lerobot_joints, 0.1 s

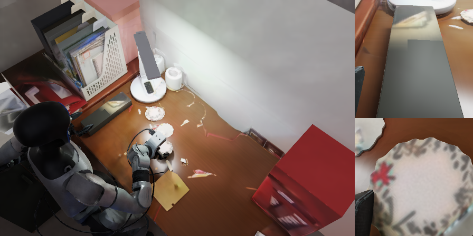R joints -36 -30 43 -7 82 28 -63, 337 -86 33, 70 -1 -71, -3 -100 -2, 65. L joints 47 27 2 -24 -25 -24 -4, 183 228 82, 99 -3 -14, -2 -100 1, 81. Camera -19 -541 1154, 38 39 -84, 71 -70 0
{"right_j1.pos": -36.3, "right_j2.pos": -30.5, "right_j3.pos": 43.2, "right_j4.pos": -7.2, "right_j5.pos": 81.5, "right_j6.pos": 28.3, "right_j7.pos": -63.0, "right_grip.pos": 80, "left_j1.pos": 47.5, "left_j2.pos": 27.4, "left_j3.pos": 2.5, "left_j4.pos": -24.0, "left_j5.pos": -24.7, "left_j6.pos": -23.8, "left_j7.pos": -3.8, "left_grip.pos": 99}

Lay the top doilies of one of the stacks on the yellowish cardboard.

{"right_j1.pos": -23.7, "right_j2.pos": -43.4, "right_j3.pos": 40.9, "right_j4.pos": -19.2, "right_j5.pos": 82.9, "right_j6.pos": 18.8, "right_j7.pos": -63.1, "right_grip.pos": 30, "left_j1.pos": 47.5, "left_j2.pos": 27.4, "left_j3.pos": 2.5, "left_j4.pos": -24.0, "left_j5.pos": -24.7, "left_j6.pos": -23.8, "left_j7.pos": -3.8, "left_grip.pos": 100}
